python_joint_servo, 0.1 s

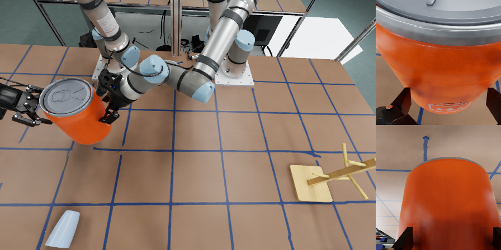R joints 50 -76 93 -69 -57 34, 500 -431 243, -5 74 -67, -100 -6 1, 89. L joints -122 -119 -90 -27 54 41, 488 -273 238, 6 -73 -68, -100 -9 1, 89. Camera 871 15 817, -49 6 -87, 1 100 6
right.servo_j([0.868, -1.325, 1.620, -1.204, -0.998, 0.594])
right.gripper.move(0.089)
left.servo_j([-2.134, -2.081, -1.571, -0.478, 0.947, 0.714])
left.gripper.move(0.089)

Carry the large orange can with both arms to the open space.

right.servo_j([0.895, -1.362, 1.664, -1.220, -0.983, 0.613])
right.gripper.move(0.088)
left.servo_j([-2.113, -2.035, -1.634, -0.467, 0.931, 0.738])
